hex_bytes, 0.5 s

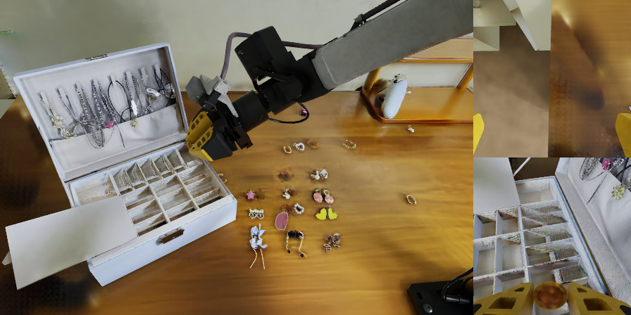R -57 363 384, -84 46 -28, -32 0 95, 23. L -494 149 346, -3 89 46, 100 -1 9, 94. Camera 453, 3 71 70, 100 -4 0

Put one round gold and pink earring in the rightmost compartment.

76B7FF8538077FB806FFF800800800800800800000
